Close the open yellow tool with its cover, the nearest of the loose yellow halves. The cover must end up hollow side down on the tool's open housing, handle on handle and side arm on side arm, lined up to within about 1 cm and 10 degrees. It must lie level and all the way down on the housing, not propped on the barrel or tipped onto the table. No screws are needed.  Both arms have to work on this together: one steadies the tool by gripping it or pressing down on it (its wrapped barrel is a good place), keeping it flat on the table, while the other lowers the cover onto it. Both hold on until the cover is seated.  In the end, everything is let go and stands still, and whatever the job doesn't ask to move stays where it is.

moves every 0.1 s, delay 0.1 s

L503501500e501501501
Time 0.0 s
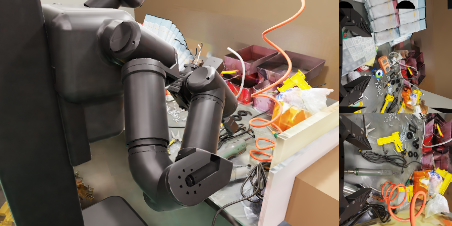C528 R544620445542581541571499429108e504592348 L441591579579558521526499404108e362596504

L511503498499502499500e503502504
L522505495499505498500e506505509
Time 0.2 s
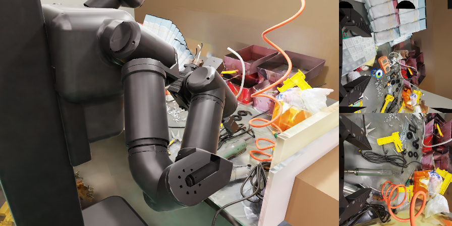C528 R544620445542581541571499429108e504592348 L442591579579558521527499404108e362596504

L533507492498507497500e509507513
L543509489498508497500e512509517
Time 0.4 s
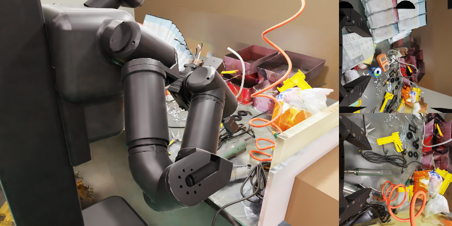C528 R544620445542581541571499429108e504592348 L447593578581557517522497403108e364597506

L550511484498510497500e515510520
L556511478498513497500e518510523
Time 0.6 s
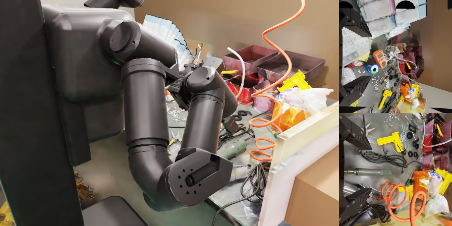C528 R544620445542581541571499429108e504592348 L456595576583555512517495402108e366599509

L560510472498514497500e520510525
L561510466498514498500e521509526
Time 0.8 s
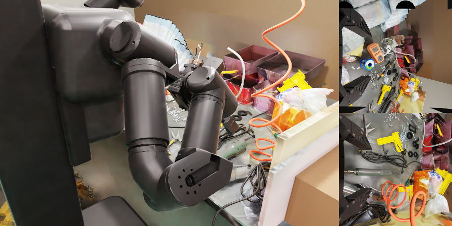C528 R544620445542581541571499429108e504592348 L468597571584554503508494400108e370601514

L559511460498515499500e522507526
L557510456499515500500e522506526
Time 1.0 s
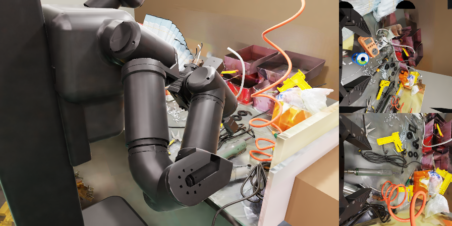C528 R544620445542581541571499429108e504592348 L480600564585553494498492400108e374602519

L552511453500515500500e523504525
L546511450500515501500e522503523
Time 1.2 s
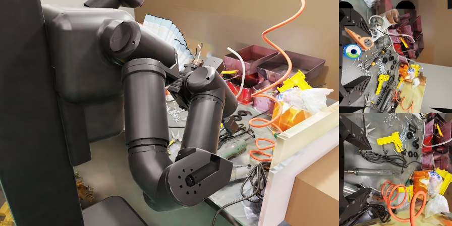C528 R544620445542581541571499429108e504592348 L489602557584553488491492401108e378603523

L539513449501514502500e521501522
L532513451502514503500e519499520
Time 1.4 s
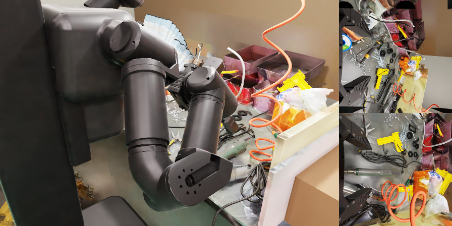C528 R544620445542581541571499429108e504592348 L500605545581554478478492403108e383604528

L525514453502513503500e517498518
L519514460502511503500e515498515
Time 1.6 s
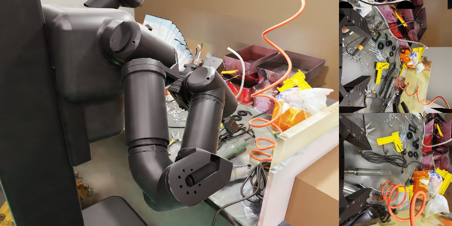C528 R544620445542581541571499429108e504592348 L506608535578556471470493405108e387604532

L513513464502509503500e512498513
L509511472502507503500e509497511
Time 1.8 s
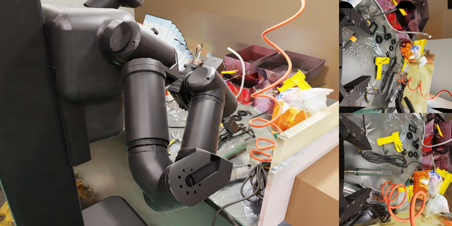C528 R544620445542581541571499429108e504592348 L510610527574558466463493407108e390603535

L505508479501506502500e507498508
L503505489501503501500e503499504
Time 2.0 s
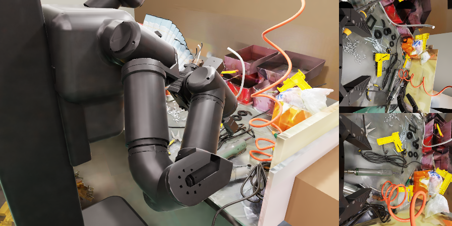C528 R544620445542581541571499429108e504592348 L511612522572559463459494409108e392603537

L501503497e501499501
hold
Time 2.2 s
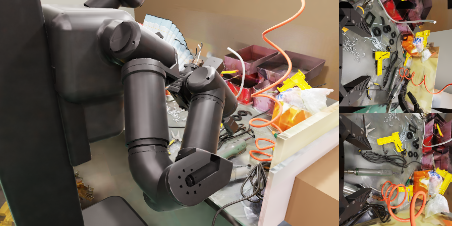C528 R544620445542581541571499429108e504592348 L512613520571560463457494410108e392603537

hold
hold
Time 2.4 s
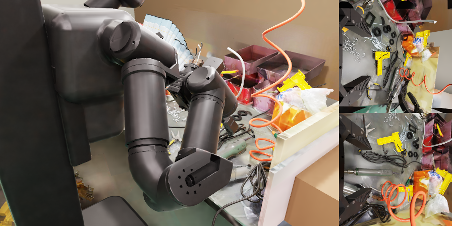C528 R544620445542581541571499429108e504592348 L512613520571560463457494410108e392603538

hold
L503501499e502500501
L511504498499499500500e509503502
L522508497498497500500e518505502
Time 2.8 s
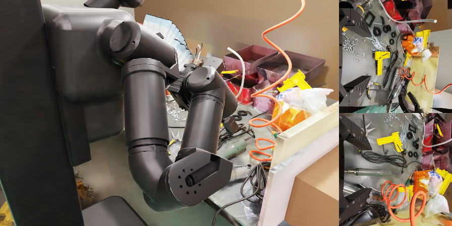C528 R544620445542581541571499429108e504592348 L512614520571560463457494410108e393603538

L532513492497496501500e526507503
L539517487497497502500e534507504
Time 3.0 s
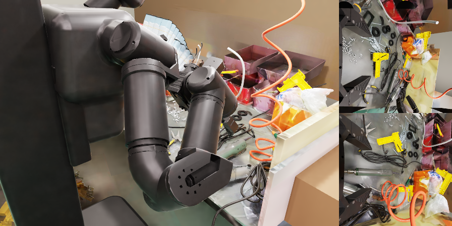C528 R544620445542581541571499429108e504592348 L518616519572560464460493408108e397604538

L542521483498498503500e540506505
L543525479500498504500e544503506
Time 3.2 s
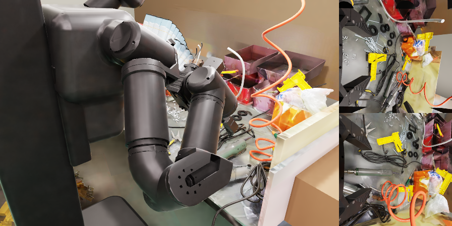C528 R544620445542581541571499429108e504592348 L527620517572560465463490408108e405606539

L542528476503498505500e547500506
L538529475506500507500e548496506
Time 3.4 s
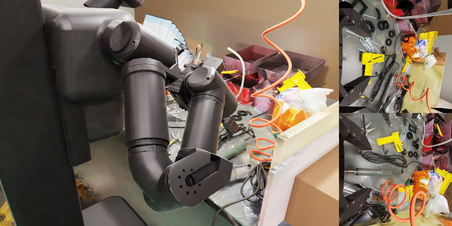C528 R544620445542581541571499429108e504592348 L533624514571562466465490407108e411606540

L533530476508501507500e548492506
L528528482511501507500e543490506
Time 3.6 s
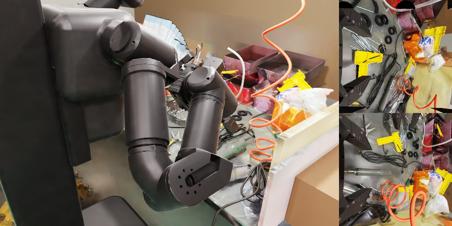C528 R544620445542581541571499429108e504592348 L543632508568568471466493406108e423605541

L521527487512501506500e539488505
L516521492511501505500e531488504
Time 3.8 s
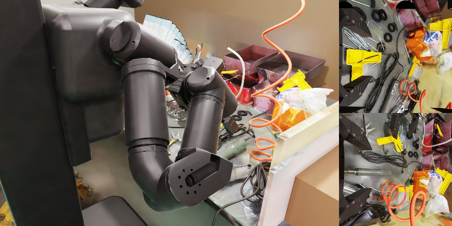C528 R544620445542581541571499429108e504592348 L548638505564573477467499406108e431603543

L510517496509500504500e523490502
L507509499506500502500e514494501
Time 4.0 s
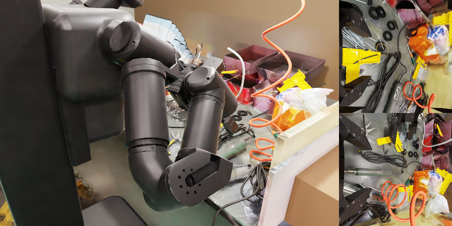C528 R544620445542581541571499429108e504592348 L551642503562577482466505406108e437601543

L503503500e506497500
hold
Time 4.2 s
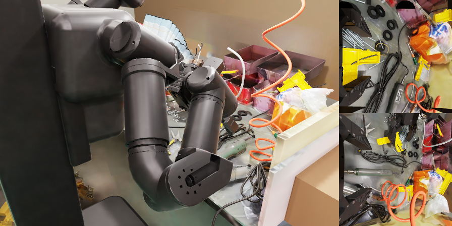C528 R544620445542581541571499429108e504592348 L552644503561578484466508406108e439600543

hold
hold
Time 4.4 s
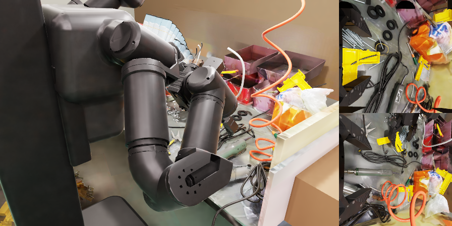C528 R544620445542581541571499429108e504592348 L552644503561578485466508406108e440600543

hold
L500503500500500500462
L500507499500501499462
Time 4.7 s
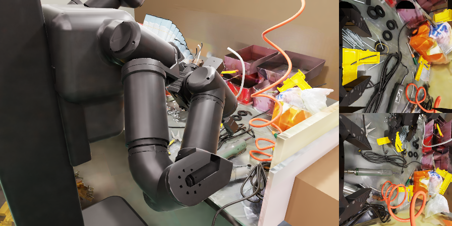C528 R544620445542581541571499429108e504592348 L552644503561578485466508406107e440600544

L499506499500501500467
L497505500500500501460
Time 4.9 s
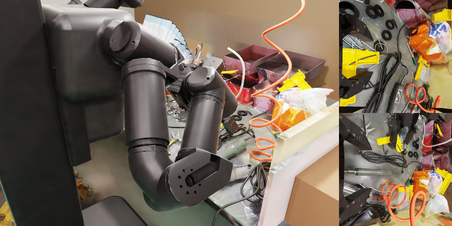C528 R544620445542581541571499429108e504592348 L553644503562577484466508406090e439600544

L499501500500500500460
L500500500500500500460
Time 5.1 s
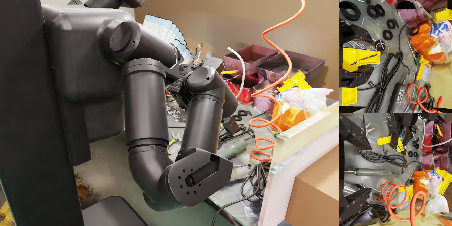C528 R544620445542581541571499429108e504592348 L552645503561578485466508407060e439600544

L499501499499500500460
L499501499499500500460
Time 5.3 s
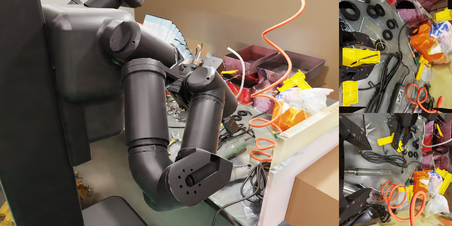C528 R544620445542581541571499429108e504592348 L552645503561578484466508406046e439600544

L499501500500500500460
L499501500500500500460
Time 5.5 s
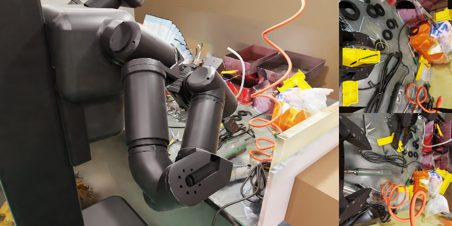C528 R544620445542581541571499429108e504592348 L552645503561577484466508406046e439600544

L499495500
L499489500
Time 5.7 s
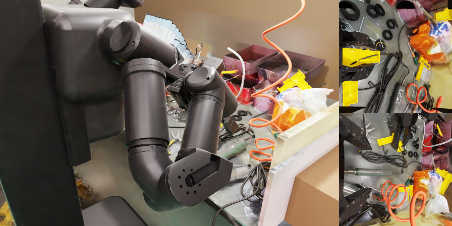C528 R544620445542581541571499429108e504592348 L552645503561578484466508406046e439600544

L501484500e505492506
L502482500e506490508
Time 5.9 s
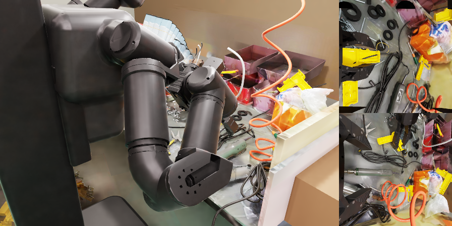C528 R544620445542581541571499429108e504592348 L551643503560578484465508406046e440599544

L502486503
L500493502
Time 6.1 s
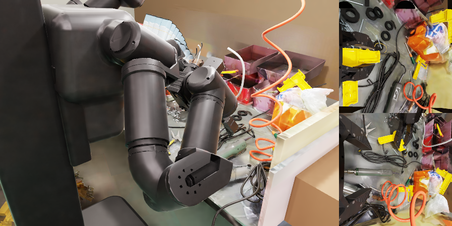C528 R544620445542581541571499429108e504592348 L552640503561578484466508406046e441598546

L501497501
hold
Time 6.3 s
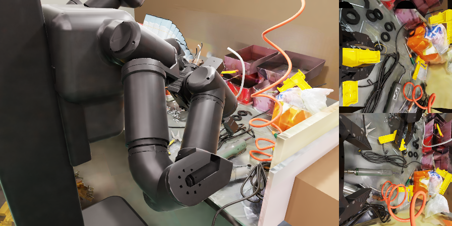C528 R544620445542581541571499429108e504592348 L552639503561578484466508406046e441597546

hold
L500498497498500499490e498502499
L500495489493500498490e493506496
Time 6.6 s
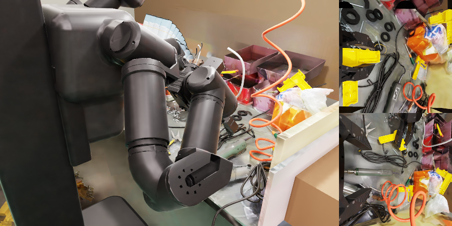C528 R544620445542581541571499429108e504592348 L552639503561577484466508406046e441597546

L499492479486500496490e484513493
L498487473480499493490e475518489
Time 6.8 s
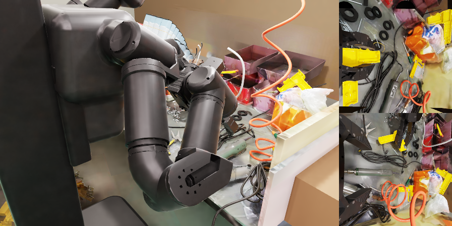C528 R544620445542581541571499429108e504592348 L552637500563575479465502406046e439599545

L496480475476498491490e466521486
L493473480473497489490e459522482
